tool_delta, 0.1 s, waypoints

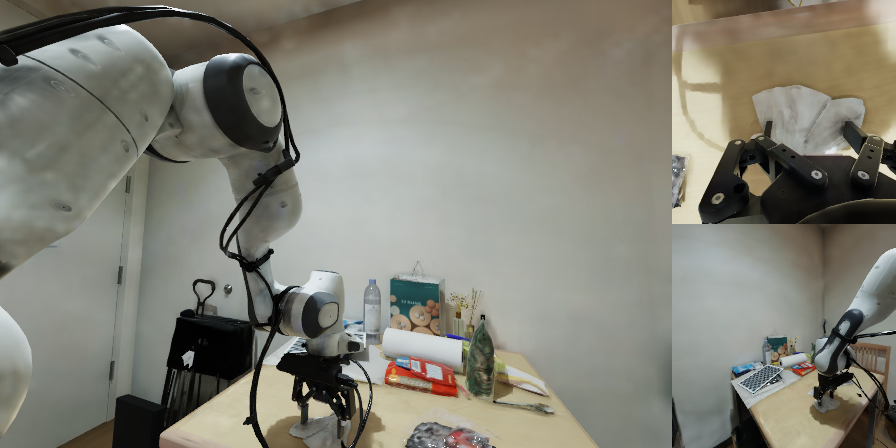R -21 411 633, 0 100 -3, -89 1 46, 88. Camera 422, 0 -8 100, 100 -3 0

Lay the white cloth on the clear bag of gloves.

R492502511499497502500
